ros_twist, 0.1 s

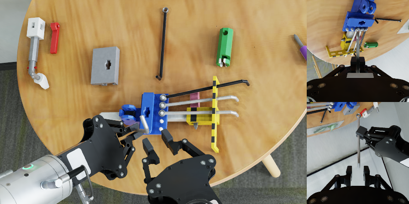R 410 -46 191, 76 62 -18, -54 76 36, 19. L 440 17 131, 57 -39 -72, 81 37 44, 4. Camera 309 -208 715, 28 31 -91, 10 -95 -29

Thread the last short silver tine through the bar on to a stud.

right_twist: {linear: {x: 0.000, y: 0.000, z: 0.000}, angular: {x: -0.01, y: 0.00, z: 0.02}}
right_gripper: {position: 0.020}
left_twist: {linear: {x: 0.000, y: 0.000, z: 0.000}, angular: {x: -0.03, y: 0.01, z: 0.00}}
left_gripper: {position: 0.000}
